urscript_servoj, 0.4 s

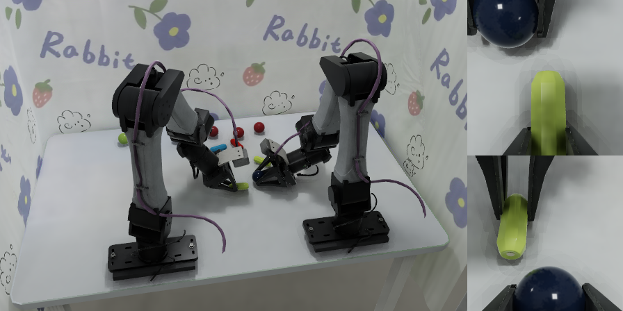R joints 4 103 25 4 -61 -74, 220 -67 21, 7 88 -47, 100 -6 3, 35. L joints -28 96 38 -17 36 59, 201 13 20, -10 -61 -79, -100 6 8, 17. Camera -660 162 864, 75 -13 -65, -17 -99 0
servoj([0.0754, 1.8027, 0.4322, 0.0769, -1.0642, -1.2910]) # right
rq_move(157) # right
servoj([-0.4852, 1.6830, 0.6551, -0.2953, 0.6252, 1.0321]) # left
rq_move(205) # left

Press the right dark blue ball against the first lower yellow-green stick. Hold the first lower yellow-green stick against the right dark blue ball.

servoj([0.0779, 1.8117, 0.4071, 0.0842, -1.0923, -1.2781]) # right
rq_move(188) # right
servoj([-0.4897, 1.6526, 0.6516, -0.2661, 0.5888, 1.0269]) # left
rq_move(244) # left
